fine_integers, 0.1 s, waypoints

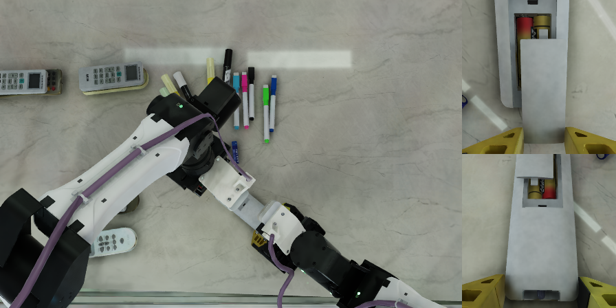R 186 -58 13, 48 57 -67, 77 -64 0, 44. L 270 50 37, -19 -14 -97, -77 63 6, 25. Camera 151 -1 847, 20 1 -98, 0 -100 -1
18558,-5822,1333,-23455,-10997,-10450,4426,26958,5046,3701,12606,-26236,631,2484

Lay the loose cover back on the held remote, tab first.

18587,-5769,1407,-23539,-10968,-10449,3388,27066,4877,3721,12640,-26207,599,1982
